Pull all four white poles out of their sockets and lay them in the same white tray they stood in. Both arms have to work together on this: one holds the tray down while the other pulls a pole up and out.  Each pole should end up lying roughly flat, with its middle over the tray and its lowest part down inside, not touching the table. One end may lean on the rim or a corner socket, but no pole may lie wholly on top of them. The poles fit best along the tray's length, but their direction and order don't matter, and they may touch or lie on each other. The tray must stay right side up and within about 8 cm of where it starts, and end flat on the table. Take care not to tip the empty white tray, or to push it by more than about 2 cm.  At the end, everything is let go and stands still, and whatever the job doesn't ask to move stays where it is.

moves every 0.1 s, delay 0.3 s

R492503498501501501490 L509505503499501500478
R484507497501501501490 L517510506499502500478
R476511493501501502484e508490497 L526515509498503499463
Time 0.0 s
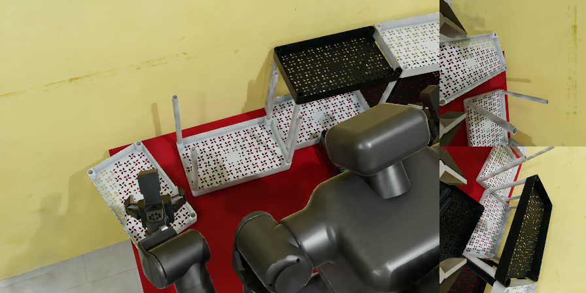C559 R615778440446556563575498566107e663749323 L456784388484560578598499521107e508770282

R471511493503502503490e512487498 L530517510498503499476
R470516489501501503486 L532518512498503499464
R469517490501501503490 L533519513498503499475e502498496
R477512493501500502494e511497508 L525514510499503500486e498498496
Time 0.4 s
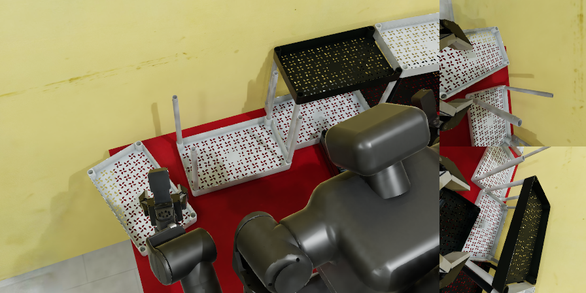C559 R608780439447553566577497564092e664748323 L463788390485562577598500519073e510770281

R475511493500500502490e516497513 L523516510498503500476
R473513493501501502491 L525519513498502500478
R473512493501500503494 L526516514499503499486
R473512494501501502490e504508513 L525517515499503499476
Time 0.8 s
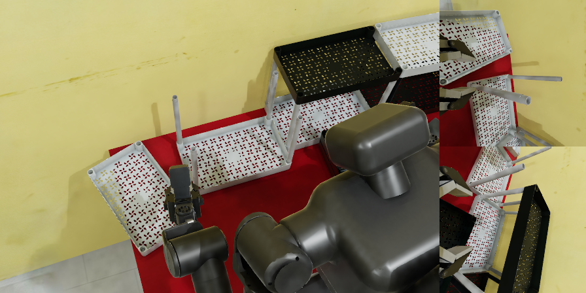C559 R598786437447550569578497562079e666746324 L474794395488563576599500516039e511770280

R472513495502501502491e504511517 L524519518498502499478
R471513494501500503494 L524518518498503499489e495505512
R473513495501501502490 L522517521499503500500e492506514
R471512496502501502491e493516512 L520519523499503500500
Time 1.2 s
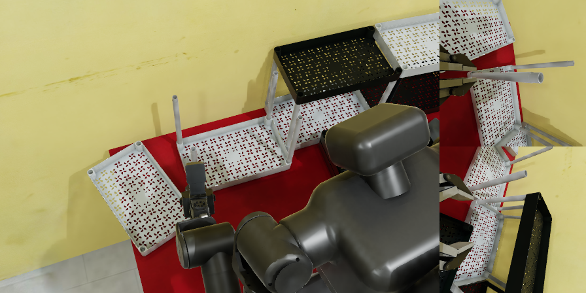C559 R588791435448547571580497560067e667749328 L483802400490565575599501513006e512771283

R472512496502501502494e494515514 L520518522499503499500
R473512497502501502500 L517518523499502500500
R473512497502501503500 L517519526498502500500
R475512498 L516518525498503499500
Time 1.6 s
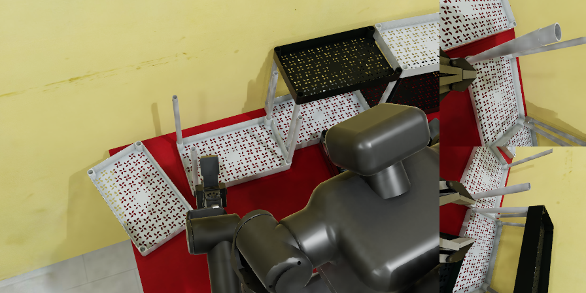C559 R577796433448544574581498558056e665755332 L492810408493567574600500510000e510774289

R476513499501501502500e491514515 L514518526e492505524
R476511501502502502500e492515518 L512520527499502500500e491505525
R478511500502501502500 L511519525498503500500
R479510503502501502500 L510519526499503500500
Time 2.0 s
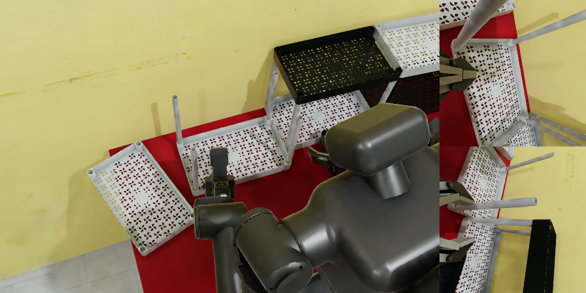C559 R567801432448540576582499557056e660760335 L498818418495569572600500507000e510777298

R480512505502501502500 L510520527499502500500
R483509505502501502500e493511518 L509518522498502500500
R486509508502502502500e495510521 L508518523499503500500e490500524
R486508510503501502500 L507520523499503500500e488499525
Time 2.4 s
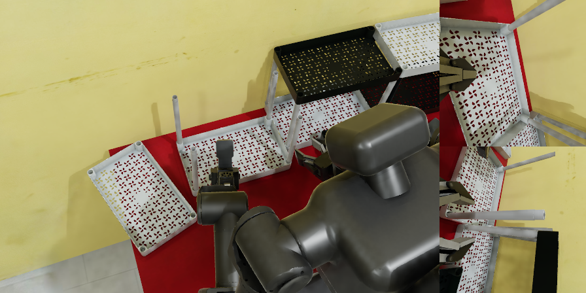C559 R559806433449537578583499555056e655766341 L502826428497571571600500504000e508779308

R489507508 L503516516
R492505508501501501500 L504514513498501501500
R494503508502501501500e499505517 L504514512498502500500
R496503505e503504518 L503509509e491497511
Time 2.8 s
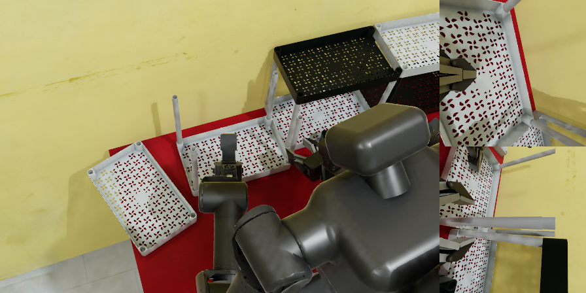C559 R554809437450533580585500553056e652770347 L505834436500572569600500501000e506779317

R496502504 L501506506e490497507
R496502504 L500507505
R498501502500500501490 L501508501
R499500500500500501490e504500510 L501506498
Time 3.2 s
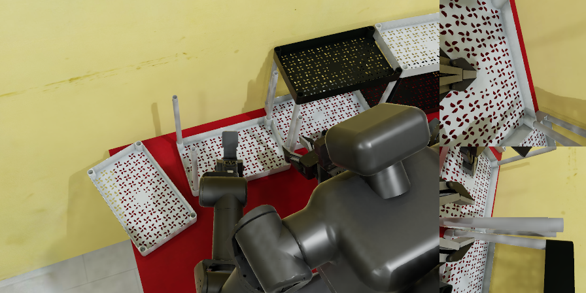C559 R552811440451531581585499552056e651771351 L506839440501573568600499499000e504778323

R499500500500500500493e506500512 L501508494
L501509493e491498496
L501510491e490498496
L501512490
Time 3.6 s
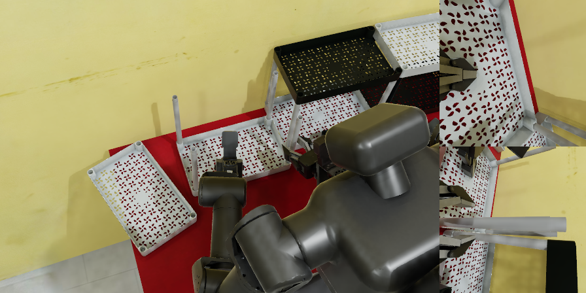C559 R551811440451531581586500552047e651772353 L506840442501572569600500499000e503778323

L501514489
L501514489
Re503500506 L501514489497500500500
Re503500506 L501513489496500500500
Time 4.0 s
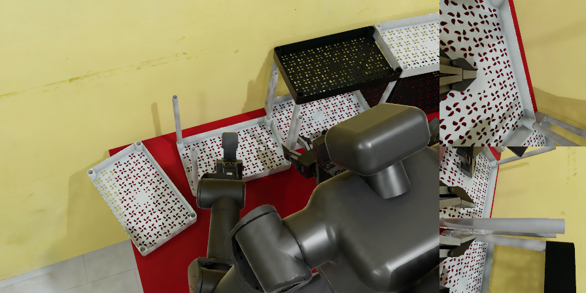C559 R551811440450531581585500552046e652772355 L506840442501571571600500499000e501778323

L501514489496500500500e496499498
L501514489496500500500
L501514489496501501500
L501513489496501500500
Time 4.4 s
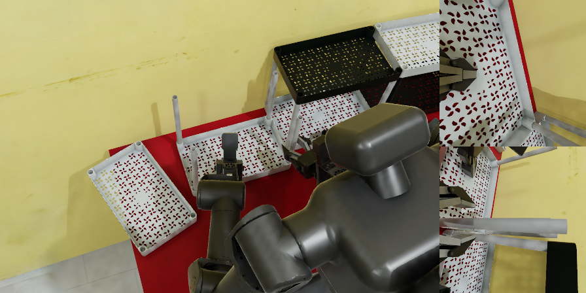C559 R551811440450531581585499552046e652772356 L506840442501570571600500499000e501778322

L501513489496501500500
L501514489496500500500
L501514489496500500500
L501514489496500500500
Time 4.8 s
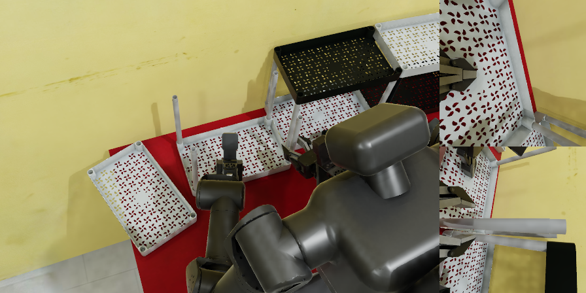C559 R551811440450531581585500552046e652772357 L506840442501570571600500499000e500777322

R502500500500500500480 L501515488496500500500
R503500500500500500480 L502517486496500500500
R503500501500500500487 L502518486496500500500
R502500501500501500471 L501519484495501500500
R501499501500501500473 L502520483495501500500
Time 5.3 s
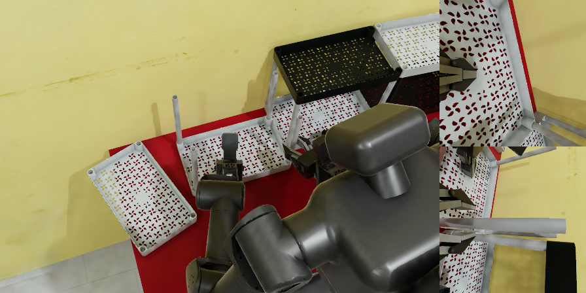C559 R551811440450531581585500552034e652772357 L506840442501570571600500499000e500777322

R500499500500500500484 L502520483495500500500
R500499500500500500484 L502520484494500500500e496499497
R500499500500500500484 L502520484494500500500e496499497
L501520484494501501500
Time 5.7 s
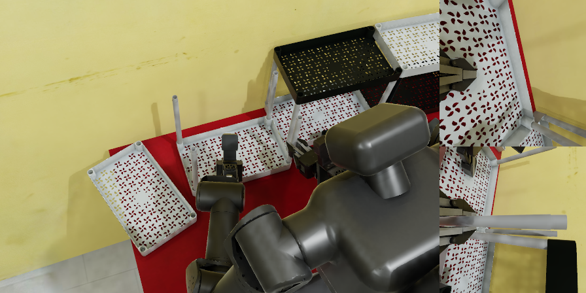C559 R552811440451531581586500552017e653772357 L506840442501569572600500499000e500777322

L502520484494501501500
L502520484494501500500
L502520484494501500500
L501520484494501500500
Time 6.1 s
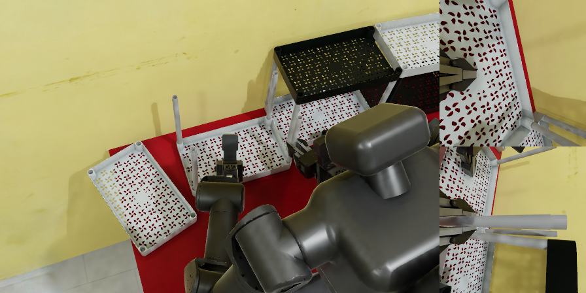C559 R552811440451531581586500552017e653772357 L506840442500569572600500500000e499777322

R500497500 L501520484494501500500
R500494500 L501520484494500500500
R500489501 L501520484494500500500
R500484501 L501520484494500500500
R499477502 L501520484494501501500
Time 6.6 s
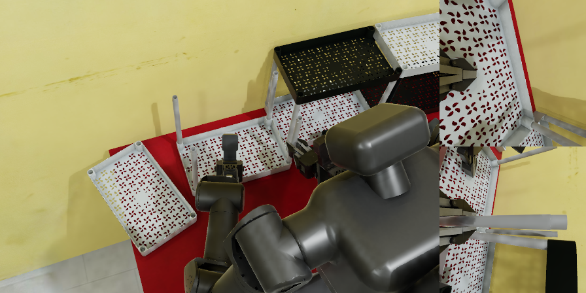C559 R552811440451532581585499552017e653771356 L506840442501569572600500499000e499777322

R499472504502501502490 L501521483494501501500
R499476505503501503490 L501521483494500500500
R500493503 L500520484494500500500
L500520484494500500500
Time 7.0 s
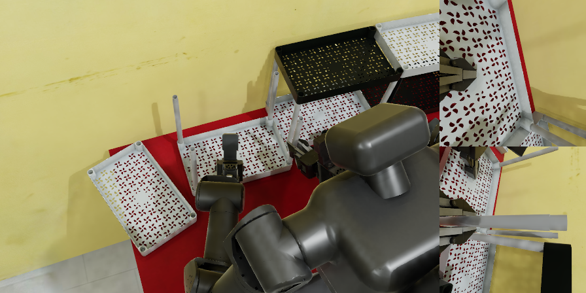C559 R552807439451533581585499552017e654771356 L507840442501569572600500499000e499777322

L501520484494500500500
R501502500 L501520484494500500500
R501502500 L500520484494500500500
L500520484494500500500
L501520484494500500500
R495502498496502502490 L500507490495499500500
R489502496493505504490 L500493497496498501500
R490500497495504503490 L500493500
R487500495492506505490 L499481499502498500500
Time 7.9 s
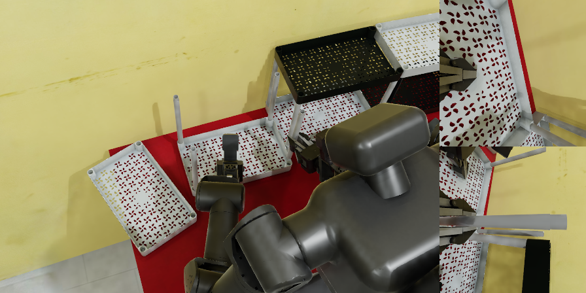C559 R551803440451531581586501551017e654771356 L507840441501569572600500499000e499777322

R482502493488509507490 L496470494504497500500
R476502492486510509490e472509499 L493469486504496500500
R476503492486510509490e473508505 L490471480503496501500
R483500496493505505490 L494484486
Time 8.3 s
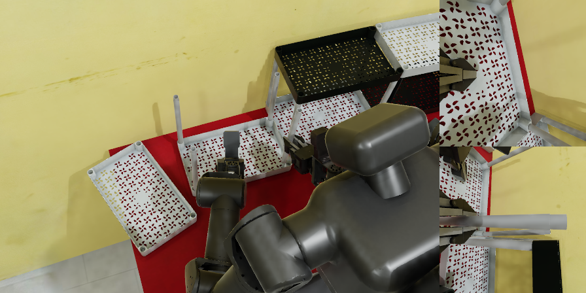C559 R547804439457538582590511543017e647773353 L506835440498571571600501502000e499777321

R482501495492506505490 L493487485502498500514
R480505494488510507490e474505503 L491483480503496500508
R476505494486511509490e471505506 L488482474504496501510
R475506497487509508490 L489484472504496501500
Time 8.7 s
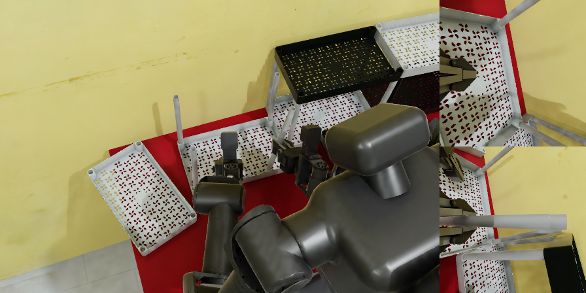C559 R540805436462547580592526528017e637776352 L503825434494568573600501507001e498777312

R477506498486510509490 L488488471503496501509
R481507500486511509490 L490488471503496500507
R481507501487510508490e485505532 L491490472503496501510
R480507501487510508490e485503534 L492491474503496501507
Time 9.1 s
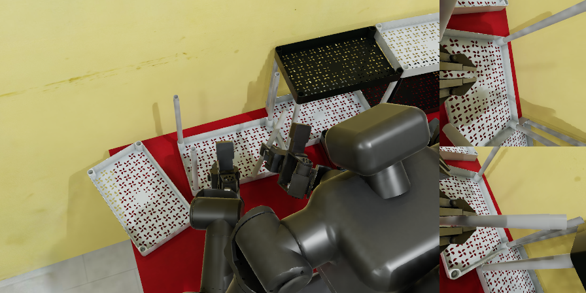C559 R532808434469558575591540507017e625778353 L499818424489564576599502512013e498774300

R481507503488509508490 L492493476503496501511
R482508503488509508490 L492494478503496501508
R484509502487510508490e484499530 L492496481503496501511
R484509502487510508490e484497533 L491497484503496501507
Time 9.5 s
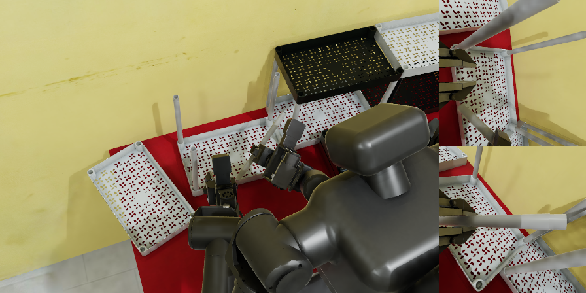C559 R525812435473570566584550482017e618779363 L495813414484559579598502518024e499770288

R484510503488510507490 L490498487503496501510
R485511502488510507490 L490498490503496501507
R485513501487510508490 L489499494503496501511
R486514502487510508490e486492528 L488500497503496501507
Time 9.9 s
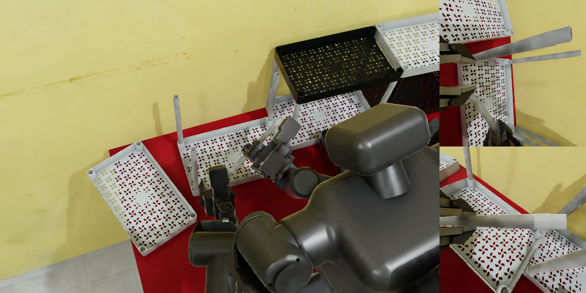C559 R519817435473579555573554458017e612778374 L492811407479555581597502524037e500767280

R486514502487510508490 L488500500504496500510
R487514503488509507490 L488500502504496500507
R488516500488510507490 L488501506503495501505
R488517500488510507490 L489500509503495501500
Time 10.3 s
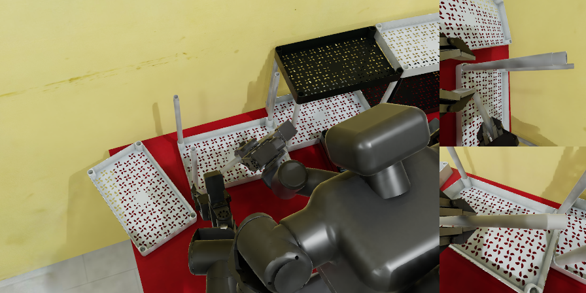C559 R514825436471586541556550434017e605775384 L487810406473550583595501530050e502766277

R489518500487510508490 L491499514504496501500
R490518501487510508490 L492499516504496501500
R494510501493506504490 L496499511502498500500
R496508502496504502490 L496499510502499500500
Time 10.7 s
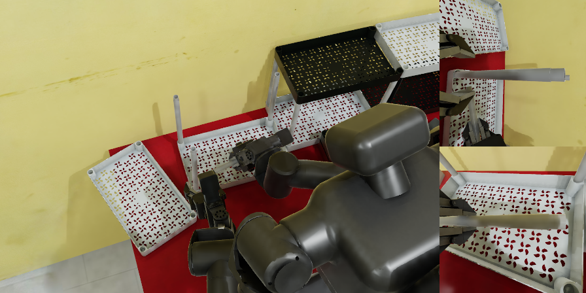C559 R509832435466589530541542419017e602773390 L483810408468546583593501536055e504767279

R493512498495504503490e496495509 L495500511
R495512499496503502490 L496500512501499500500
R497506500498501501490 L497499508
R498503499499500501514 L499500503501500500494
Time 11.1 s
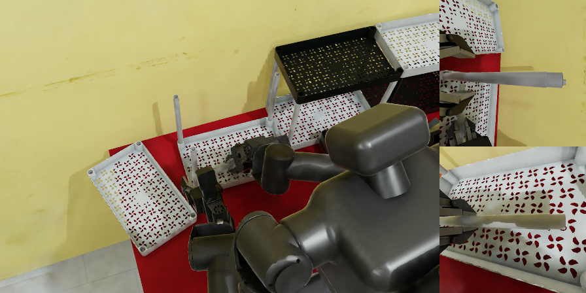C559 R507838435463590522530535411017e600771394 L480810413465543583592500539055e505770283

R498500499500500501512 L500500501500500500494
R499500499500500500509
R500501498
R500501498
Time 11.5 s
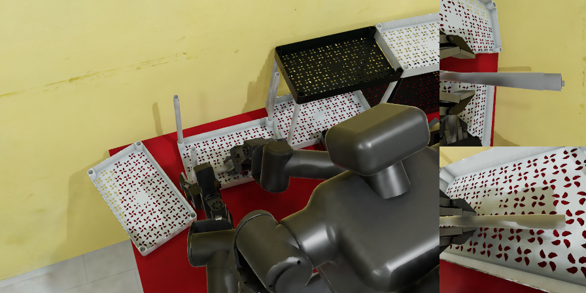C559 R506840435461590521528533410021e599770396 L479810415464542583592500539052e505771285

R500501498
R500501498
R502504497 L501500500501500500494
R504506497 L500500500500500500494
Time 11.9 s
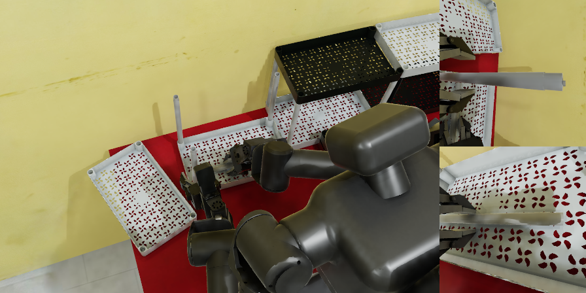C559 R506840435461590521527533410026e599770396 L479810415464543583592500539049e505771285

R506507496e506499507
R507509496e506498508
R508510496
R510512495
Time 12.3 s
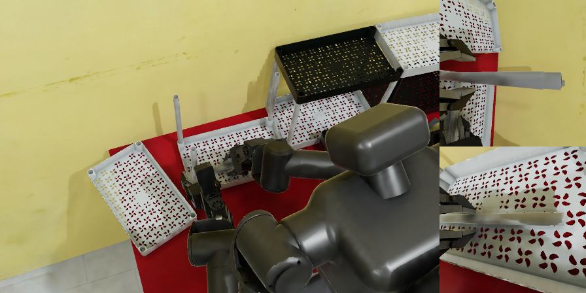C559 R505840435460589522527534410026e599770396 L479810415464543583592500539044e505771286

R511513495
R511513495
R511513495498501497500e504499505
R511513495498501497500e504499505
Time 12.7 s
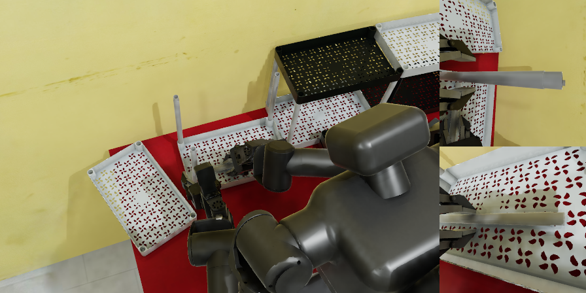C559 R505840435459588522527535410026e600769398 L479810415464543583592500539044e505771286

R511513495498500497500
R511513495498500497500
R511513495498500497500
R511513495498500497500
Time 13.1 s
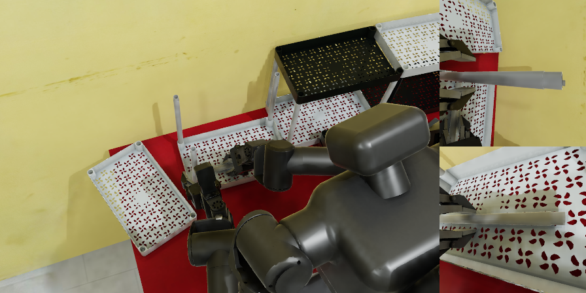C559 R505840435459588523527535410026e601769400 L479810415464543583592500539044e505771286

R511513495498500497500
R512513495498500497500
R512513495498500497500 L502500500500500500482
R511513495498501497500 L504500501500500500482
R511513495498501497500 L504501501500500500463
R512513495498501497500 L503501501500500500472
R512513495498501497500 L500501500500500500484
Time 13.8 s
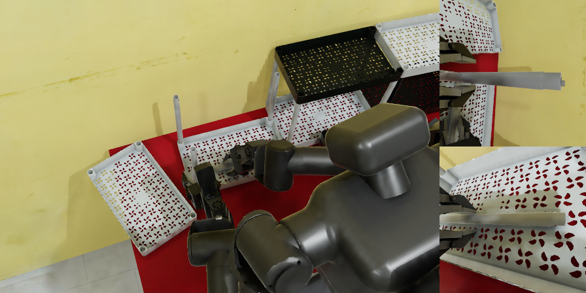C559 R505840435458588523527536411026e601769400 L479810415464543583592500540033e505771286

R511513495497501497500 L500501500500500500484
R511513495497501497500 L500501500500500500484
R512513495498500497500 L500498500
R512513495498500496500 L500495500
R511513495498501496500 L500490500
R511513495498501497500 L500485500
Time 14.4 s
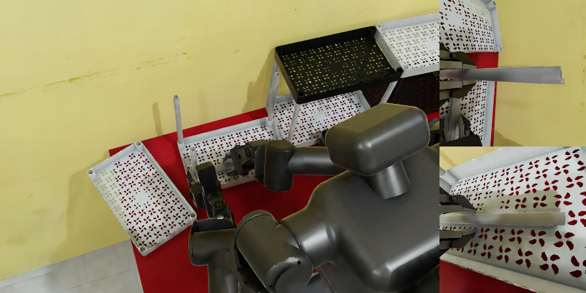C559 R505840435458588523527536411026e601769400 L480810416464543583592500539017e506771286

R511513496498501497500 L499479501
R512513496498500497500 L499475502
R512513496498500497500 L499483502
R512513496498501497500 L500496501
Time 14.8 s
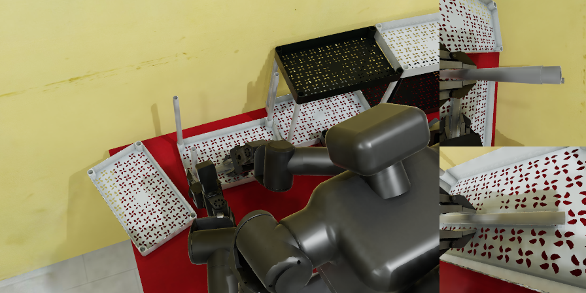C559 R505840435459588523527536410026e601769400 L481808415465544582592500539017e505771285

R512513496498501497500
R512513496498501497500
R512513496498501497500
R512513496498501497500
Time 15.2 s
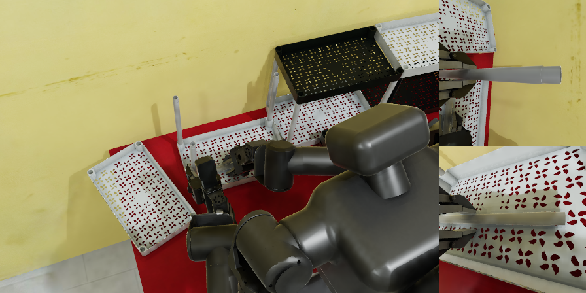C559 R505840435458588522527536411026e601769400 L480802416464542583592500539017e505771285

R512513496498501497500
R512513496498501497500
R508499497500499493500 L500501504499498496490
R505485498503498490500 L499502508499496491490
R505474499508495488500 L497501512499493487490
R504466500511492489500 L497503514498491484490
R509470503512491488500 L497504517498491483490
R512473507512492487500 L496505518498492483490e504510532
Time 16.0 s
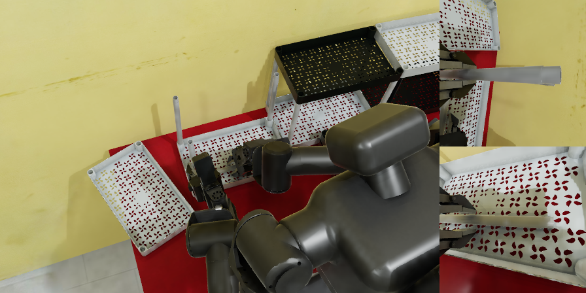C559 R509837434468592524532534412027e599766403 L481804418465548581590492543017e507773289

R513475511513492487500 L497507519498492483490e499507531
R513477513513492487500 L497508519498492483490
R514480515512492487507 L501510520498491483490
R513481517512492487507e493481514 L501511520497491483490e501503531
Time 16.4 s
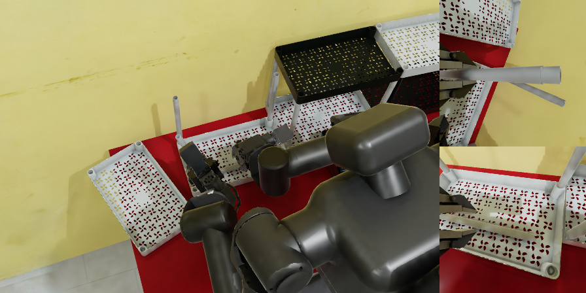C559 R514826435483592535548538421027e594759411 L481807424470560574579473554017e512778301

R513484520513492487508e495484511 L504512521498492482490e495501528
R515490520512492487505 L503513521498492483490
R514490522512492487506 L507514521497492483490
R513490524512492486500 L508513521497491483490e499498527
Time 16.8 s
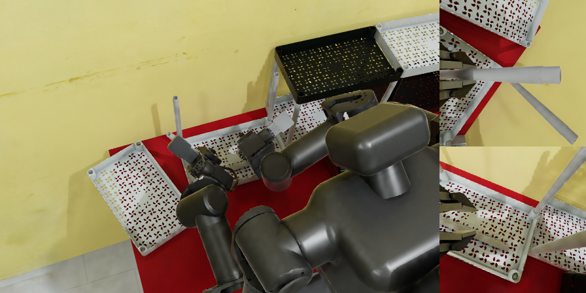C559 R521819440496588548564539433033e590750418 L482812431478570568563457565017e514780314

R512492525512492486506 L511513520498491482490e496498522
R512493526512492487505 L513515519497493483490
R511496527511493487506 L517515519497493482490
R510498527511493486500 L517514520498491482490
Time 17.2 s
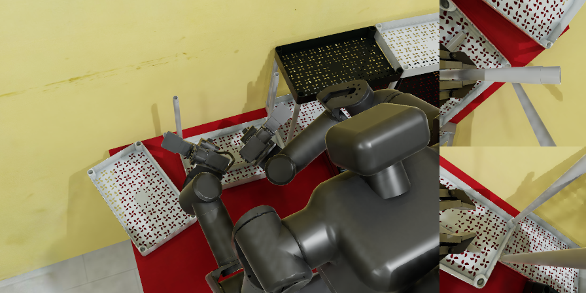C559 R527816449507578562577534447040e588743422 L485817440488577563541446573017e515780326

R510499528512493486506 L521516518497492483490
R510501528512492487500 L524516517496493483490
R511504527511493486500 L525516517497493483490
R511506526511493486500 L525516517497492483490
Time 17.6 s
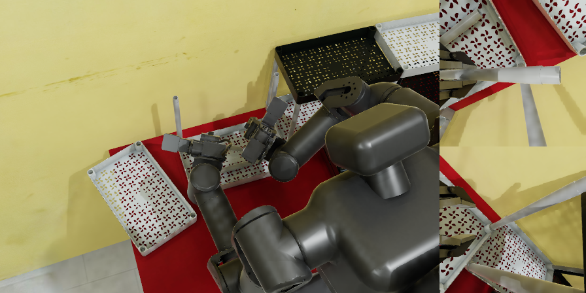C559 R532814460515565574588525460047e586740424 L492824447502580559517441579017e514778334

R512508524510494486500 L524517517497492483490
R512508520509494487500 L520516516497494485490
R508505512506496492500 L512510510498496491490
R504504510505497495500 L506510507499497493490
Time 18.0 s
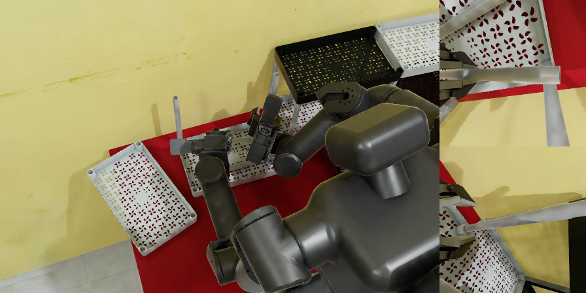C559 R536816471518549585596512473050e587742422 L502831454516581557492444582017e512777340

R503505511504497495500 L506513507499497493490e488495508
R504506510503498495500 L504514505499497494490e487494508
R502503507502498497500 L501509503
R500502502 L500504501499500499514
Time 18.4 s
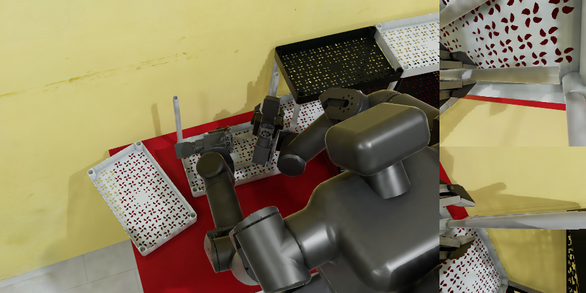C559 R539818477518539590598503479050e588746421 L507836458525579556478448583017e510775345

L500500501500500500512
L500500500500500500509
hold
hold
